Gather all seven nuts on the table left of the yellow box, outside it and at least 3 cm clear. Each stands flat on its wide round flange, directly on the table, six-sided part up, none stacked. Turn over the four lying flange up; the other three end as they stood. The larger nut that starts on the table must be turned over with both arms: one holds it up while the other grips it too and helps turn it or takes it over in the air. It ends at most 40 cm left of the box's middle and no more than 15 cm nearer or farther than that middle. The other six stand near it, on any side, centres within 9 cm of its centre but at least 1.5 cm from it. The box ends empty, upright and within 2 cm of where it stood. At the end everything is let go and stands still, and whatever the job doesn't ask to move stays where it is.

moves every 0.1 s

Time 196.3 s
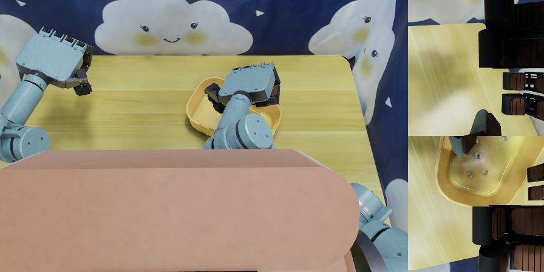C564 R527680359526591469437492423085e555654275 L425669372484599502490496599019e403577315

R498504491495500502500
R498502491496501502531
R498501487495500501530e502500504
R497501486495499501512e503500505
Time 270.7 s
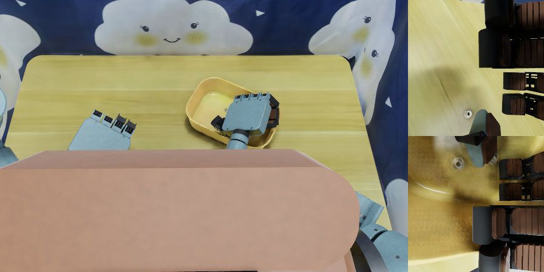C564 R535708363543590494441523423014e555656272 L448690335470594516501484599020e404623314

R500503500500500500490
hold
R499501499
R500497500
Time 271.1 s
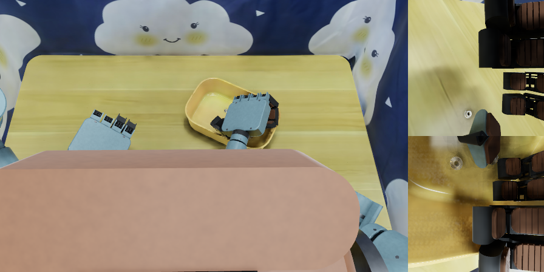C564 R535709363543590493441523423008e555656272 L448690335470594516501484599020e404623314

R500495500
R500495500
R500496500
hold
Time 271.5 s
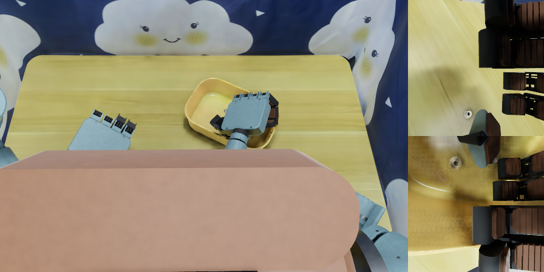C564 R534707363543590493441522423008e556657272 L448690335470594516501484599020e404623314

hold
hold
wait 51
R500499500 L504496502499500497500
R500497500 L508492504499501494500
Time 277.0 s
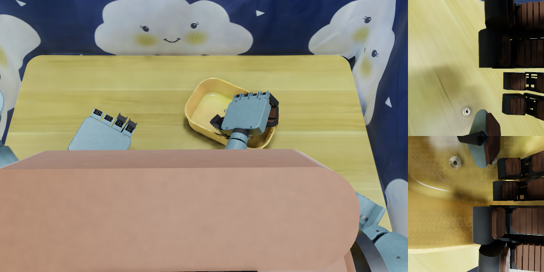C564 R534706363543590493441522423008e556657271 L449689336472595515501484599020e403623314

R500497500 L506492504499501495500
R500494500 L507491504499500494500
R500491500 L510489506498500492500
R500489500 L511489506498501492500
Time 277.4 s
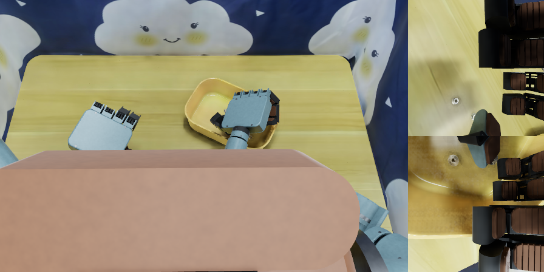C564 R534704363543590493441523423008e558658271 L452685338482597513501487599020e401620315

R500488500 L510488507499501492500
R500487500 L510488506498501492500e502488504
R500485500 L510488506498500492500e504487504
R500484500 L511488507499501492500
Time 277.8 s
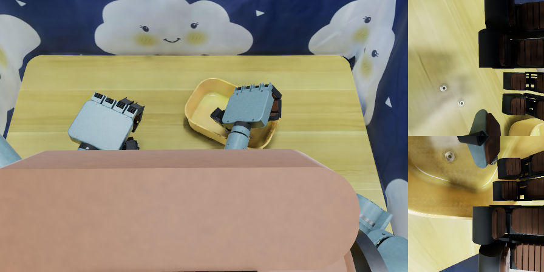C564 R534697363543590493441523423008e559659270 L458680340496599510500490599020e400615317

R500484500 L511489506498501492500
R499482499501501502500 L510488506498500492500
R499480498501502503500 L511488506498501491500e503489502
R498481495500505508500 L511489507498501492500e506487503
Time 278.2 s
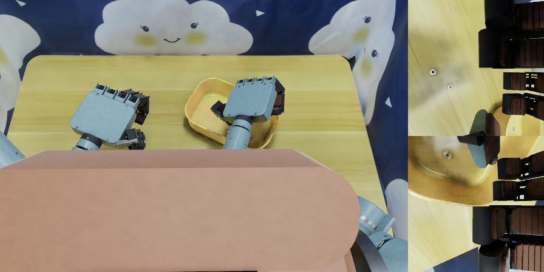C564 R534689362539592493438521425008e559660269 L463675343510599507500493600020e399612317

R497483493501508512500e495496503 L510488507499501493500
R496485492501509513500e495496504 L511488506499501492500
R496485492501509514500 L510488506498500492500
R496485493501508514500 L510488506498500492500e505489502
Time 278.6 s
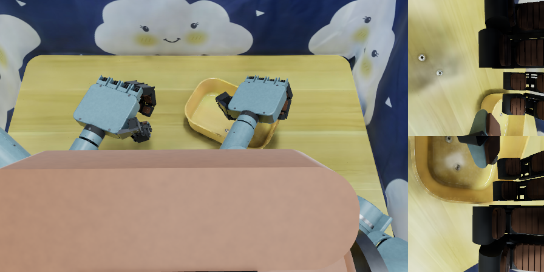C564 R533683358519598489425507434008e557658269 L468670345523597504501496600020e398609318

R496486493501508514500 L511489507498501492500e508488502
R496486493501508514500 L512489506499501492500
R495486493501507513500 L510488506499501492500
R495487494500507513500 L510488506498501492500
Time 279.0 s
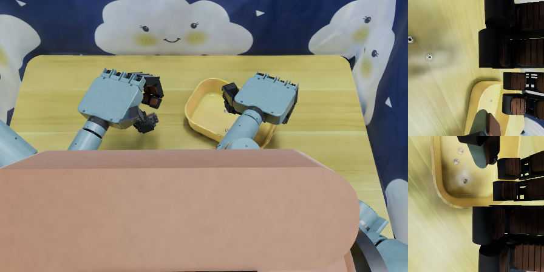C564 R532678356499599489419493442008e554656269 L472666347534594501502498600020e399606318

R496487495500506513500e499496509 L510488507498500492500e508490501
R496487496500506513500e501497511 L511489506498501492500e511488501
R496486498500506513500 L512489506499501492500
R495487497499505513500 L511488506499501492500
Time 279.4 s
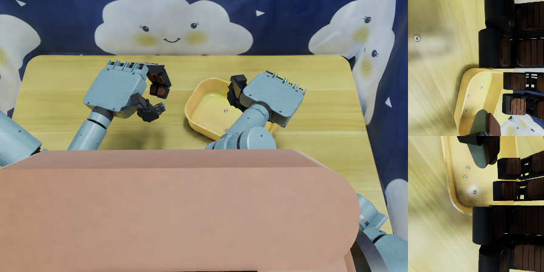C564 R530672353475596489417473451008e553654272 L478660351548588497503501600020e401603319

R495488497499505513500 L511488506498501492500
R495487498499506513500e500494511 L510489506498500492500e509492500
R495487498498505513500e502494515 L510489506498500492500e512490500
R495486501498504513500 L511489506499501493500
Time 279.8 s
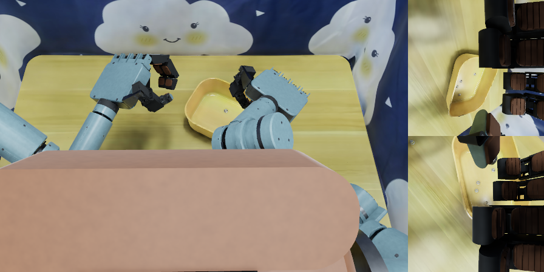C564 R527667352457590489420457458008e551652275 L482655353558581495504504600020e403601319

R495487500498505513500 L511489506498501492500
R495487500498505513500 L511489506498501491500
R495487501497505513500e502492516 L511489506498501492500e511493499
R494486501496505514500e505491520 L511489506498501492500e514490499
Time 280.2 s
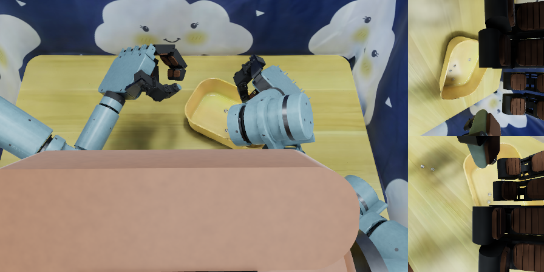C564 R524662351439578489428439467008e550648279 L487650355568572491507507600020e404600319

R495484503497505515500 L511488506499501493500
R494485503496505515500 L511489505498501492500
R493486502495505514500 L511489505498501491500
R493486503496505514500e504489517 L511489506498500492500e513495498
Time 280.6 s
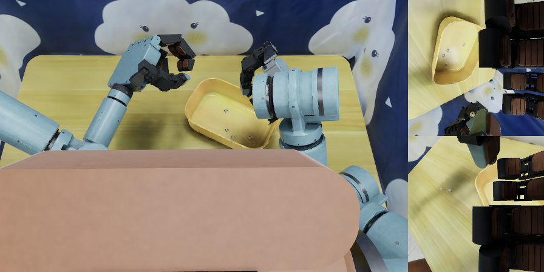C564 R521655353420559490443420478008e549643284 L492644358578561487509509599020e406600318

R494486503495505514500e506490518 L511489506498500492500e516492498
R496486505495505512500 L512489505499501493500
R494487504495504512500 L511489506499501492500
R494487503495504513500 L511489506498501492500
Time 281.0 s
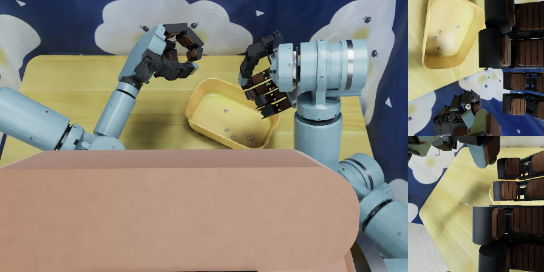C564 R519650354411544492457411488008e549638289 L496640361584552486511509599020e410600318

R494487504495505513500 L512491504498501493500e513496497
R495489503496504510500 L511493503499500494500e517494497
R496491502496503507500e504493509 L510495501500500497500
R496493502497502507500e505494509 L508496500499501497500
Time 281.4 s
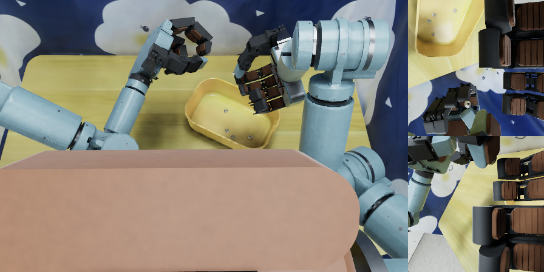C564 R516645355404527495473404497008e549634293 L502636362589543484513510599020e415599317

R499494503498502505500 L506497500
R498495502498502504500 L506498500
R497495502498502505500 L506499500500500499500
R498495501498502505500 L506499499e510499497
